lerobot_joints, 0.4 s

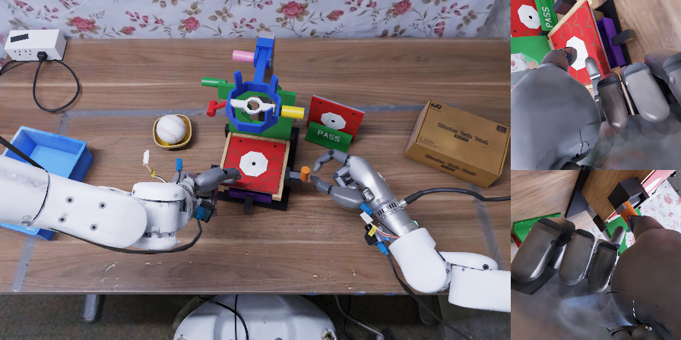R joints 4 -71 -116 -107 27 22 -47, 514 -131 131, 29 85 -44, -93 36 6, 8, tips -42 -152 230, -40 -167 230, -19 -143 134, -1 -140 129, 18 -149 122. L joints -59 31 149 -126 -142 -17 45, 502 30 146, 25 -84 -47, 11 51 -85, 14, tips -55 153 223, -54 174 223, -29 149 127, -8 150 123, 8 157 114. Camera 149 -4 863, 46 -1 -89, -4 -100 -1
{"right_j1.pos": 4.2, "right_j2.pos": -71.2, "right_j3.pos": -115.9, "right_j4.pos": -106.9, "right_j5.pos": 27.4, "right_j6.pos": 21.6, "right_j7.pos": -47.2, "right_grip.pos": 8, "right_thumb_x.pos": -41.5, "right_thumb_y.pos": -152.1, "right_thumb_z.pos": 229.9, "right_index_x.pos": -40.5, "right_index_y.pos": -167.5, "right_index_z.pos": 229.9, "right_middle_x.pos": -18.9, "right_middle_y.pos": -142.7, "right_middle_z.pos": 133.7, "right_ring_x.pos": -1.1, "right_ring_y.pos": -140.2, "right_ring_z.pos": 128.6, "right_little_x.pos": 18.4, "right_little_y.pos": -148.8, "right_little_z.pos": 122.4, "left_j1.pos": -59.5, "left_j2.pos": 31.0, "left_j3.pos": 149.3, "left_j4.pos": -125.5, "left_j5.pos": -141.8, "left_j6.pos": -16.5, "left_j7.pos": 44.6, "left_grip.pos": 14, "left_thumb_x.pos": -55.2, "left_thumb_y.pos": 152.8, "left_thumb_z.pos": 222.9, "left_index_x.pos": -53.7, "left_index_y.pos": 173.9, "left_index_z.pos": 223.0, "left_middle_x.pos": -29.0, "left_middle_y.pos": 149.2, "left_middle_z.pos": 126.9, "left_ring_x.pos": -8.3, "left_ring_y.pos": 150.1, "left_ring_z.pos": 122.9, "left_little_x.pos": 8.4, "left_little_y.pos": 157.3, "left_little_z.pos": 113.6}

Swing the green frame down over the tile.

{"right_j1.pos": 2.9, "right_j2.pos": -71.4, "right_j3.pos": -114.7, "right_j4.pos": -106.9, "right_j5.pos": 27.2, "right_j6.pos": 21.4, "right_j7.pos": -47.0, "right_grip.pos": 9, "right_thumb_x.pos": -41.5, "right_thumb_y.pos": -152.1, "right_thumb_z.pos": 229.9, "right_index_x.pos": -40.5, "right_index_y.pos": -167.5, "right_index_z.pos": 229.9, "right_middle_x.pos": -18.9, "right_middle_y.pos": -142.6, "right_middle_z.pos": 133.7, "right_ring_x.pos": -1.1, "right_ring_y.pos": -140.2, "right_ring_z.pos": 128.7, "right_little_x.pos": 18.4, "right_little_y.pos": -148.9, "right_little_z.pos": 122.4, "left_j1.pos": -65.8, "left_j2.pos": 26.2, "left_j3.pos": 154.9, "left_j4.pos": -119.3, "left_j5.pos": -131.4, "left_j6.pos": -7.2, "left_j7.pos": 40.4, "left_grip.pos": 17, "left_thumb_x.pos": -55.0, "left_thumb_y.pos": 153.3, "left_thumb_z.pos": 222.7, "left_index_x.pos": -53.5, "left_index_y.pos": 173.6, "left_index_z.pos": 222.9, "left_middle_x.pos": -29.0, "left_middle_y.pos": 149.2, "left_middle_z.pos": 126.9, "left_ring_x.pos": -8.3, "left_ring_y.pos": 150.1, "left_ring_z.pos": 122.8, "left_little_x.pos": 8.4, "left_little_y.pos": 157.3, "left_little_z.pos": 113.6}
